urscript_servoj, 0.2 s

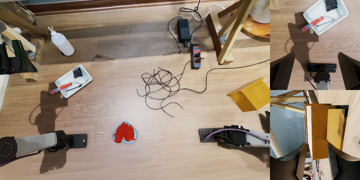R joints -104 124 64 -84 -75 -58, 99 -647 84, 99 -4 -15, -16 -7 -99, 42. L joints 12 86 111 -88 4 9, 274 449 303, 46 2 -89, 3 -100 0, 87. Camera 44 31 708, 31 0 -95, -4 -100 -2
servoj([-1.8156, 2.1560, 1.1257, -1.4632, -1.3119, -1.0110]) # right
rq_move(131) # right
servoj([0.2079, 1.5039, 1.9316, -1.5332, 0.0783, 0.1547]) # left
rq_move(0) # left

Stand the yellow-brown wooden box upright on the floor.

servoj([-1.7744, 2.0791, 1.0652, -1.2841, -1.3602, -0.8253]) # right
rq_move(132) # right
